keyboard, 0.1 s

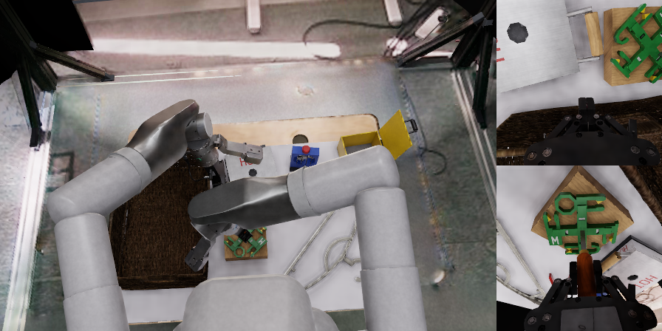R -41 1104 315, 16 97 16, -72 0 70, 18. L -85 1122 442, 24 96 -17, 2 -18 -98, 0. Camera 1238, -2 91 41, 100 2 0

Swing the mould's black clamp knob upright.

R> a2 f1 s2 x18
